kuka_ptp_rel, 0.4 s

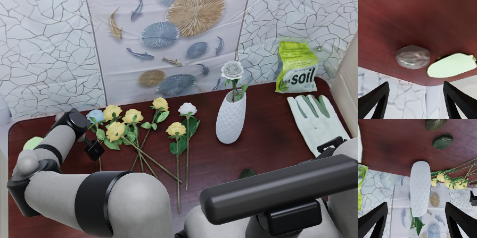R joints -74 92 -124 -114 -122 16 -3, 237 -284 192, 63 29 -72, -41 91 0, 69. L joints -45 33 -66 -60 -65 -4 -46, 553 296 64, 39 33 -86, -64 77 0, 65. Camera -166 165 1138, 53 -15 -83, -28 -96 0

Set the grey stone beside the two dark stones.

R: GRIP(70.0)
L: PTP_REL {A1 3.06, A2 -6.56, A3 5.05, A4 10.61, A5 -5.93, A6 -2.31, A7 3.97}
L: GRIP(66.4)
